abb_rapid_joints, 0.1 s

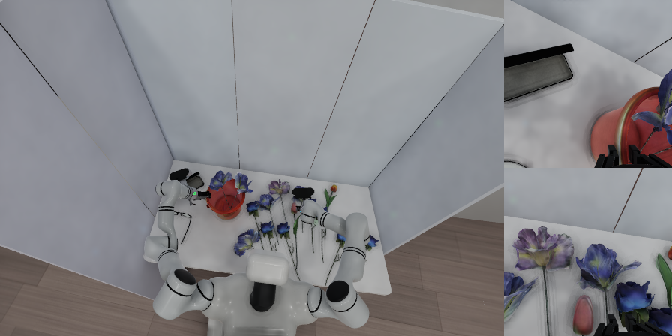R joints 62 85 -160 -70 47 51 71, 481 -229 78, 47 -12 -87, 0 -99 14, 17. L joints -40 -98 67 60 134 85 -189, 473 270 157, 35 -31 -89, 16 -91 38, 21. Camera -92 32 1361, 53 2 -85, 5 -100 1
T_ROB_R: MoveAbsJ [61.6,85.3,-160.0,-70.2,46.9,51.2,71.0], vmax, fine, tool0;
T_ROB_R: g_MoveTo 17.4;
T_ROB_L: MoveAbsJ [-39.6,-97.9,67.4,59.7,134.0,85.2,-189.2], vmax, fine, tool0;
T_ROB_L: g_MoveTo 21.0;

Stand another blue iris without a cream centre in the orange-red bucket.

T_ROB_R: MoveAbsJ [62.3,92.5,-160.1,-53.9,51.5,44.2,62.0], vmax, fine, tool0;
T_ROB_R: g_MoveTo 16.7;
T_ROB_L: g_MoveTo 0.0;
